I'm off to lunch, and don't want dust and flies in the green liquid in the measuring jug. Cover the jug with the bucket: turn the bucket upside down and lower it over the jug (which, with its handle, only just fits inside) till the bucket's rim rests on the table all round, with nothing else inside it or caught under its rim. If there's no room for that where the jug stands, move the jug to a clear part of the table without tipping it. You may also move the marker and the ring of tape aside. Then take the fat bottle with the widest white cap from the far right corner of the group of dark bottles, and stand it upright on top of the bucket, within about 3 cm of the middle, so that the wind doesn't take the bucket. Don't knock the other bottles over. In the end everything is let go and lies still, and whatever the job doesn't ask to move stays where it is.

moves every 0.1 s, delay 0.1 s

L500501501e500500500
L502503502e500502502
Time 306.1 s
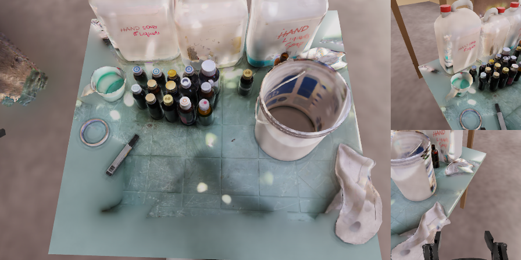C569 R638644281462559571589501546070e614613171 L377640313542558570585502447071e385624197

L504507504500501499500e500504504
L507510507500502498500e500505506
L509513509500503497500e500507508
L512515512501504497500e500508510
L514517514501504497500e501509512
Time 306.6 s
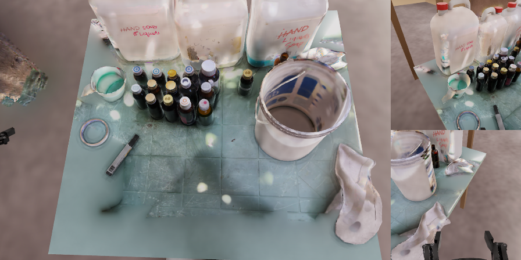C569 R638644281462559571589501546070e614613171 L380645316546557568583499444071e385626200

L517519516500505497500e501510514
L520520517501506497500e501510516
L524521519501506498500e501510517
L527522521501506498500e502510520
L530522521501508498500e502509522
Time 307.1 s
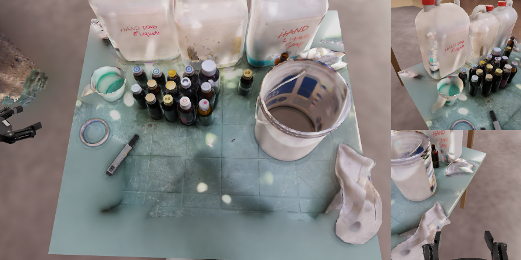C569 R638644281462559571589501546070e614613171 L388654323554554564578497438071e386630206

L531521522500509498500e501508525
L533520522500509499500e501506526
L535519523501509500500e502505526
L535518522501510501500e502503527
L536517520501511502500e502501528
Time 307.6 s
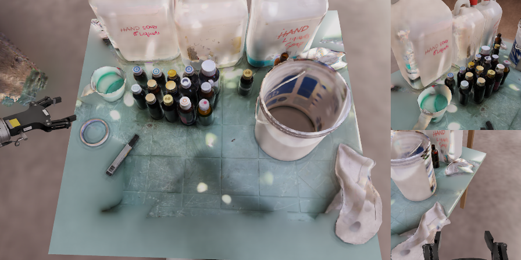C569 R638644281462559571589501546070e614613171 L406667334565553555566496425071e387634219

L534515520501511504500e502499528
L533515519501510505500e502497528
L530513517502510505500e502495527
L527513515502511506500e502492527
L523512514502510507500e502490527
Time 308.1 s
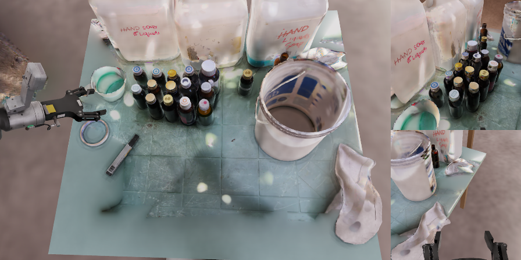C569 R638644281462559571589501546070e614613171 L423675343570557543551502414071e388633233

L519509514502509507500e502489525
L514509512501509508500e502487524
L509508511501509509500e502486523
L505506510502508509500e502485520
L502505510502507509500e501485517
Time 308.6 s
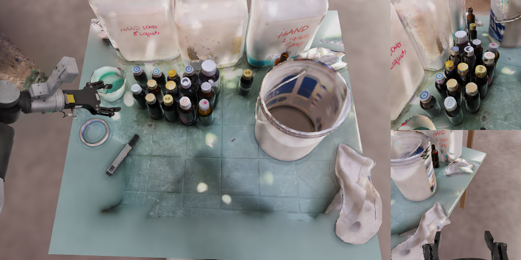C569 R638644281462559571589501546070e614613171 L430681348568566533536510407071e389627244

L498504509502506509500e501485516
L495502508502505509500e501485514
L493502507502505509500e501486512
L491501506502504508500e501487510
L490500506501503507500e501488509
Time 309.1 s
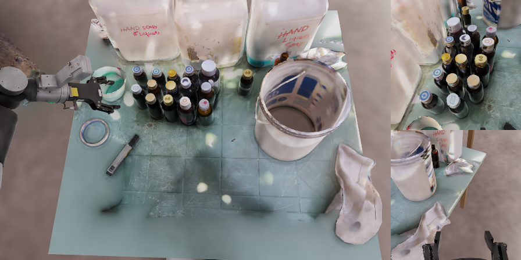C569 R638644281462559571589501546070e614613171 L429683351560574529524517405071e390620251

L491499505501503506500e501490508
L492498504501502505500e501491506
L495499503501502503500e500494504
L496499502e500496502
L498500501e500498501
